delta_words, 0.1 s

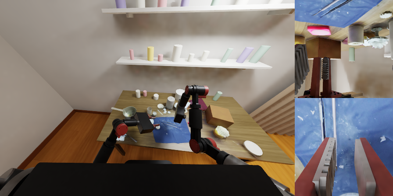R 215 568 348, 0 100 0, -37 0 -93, 13. L 59 566 335, 79 51 34, -39 0 92, 58. Base. Camera 704, -1 69 73, 100 1 0

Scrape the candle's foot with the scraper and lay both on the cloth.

done
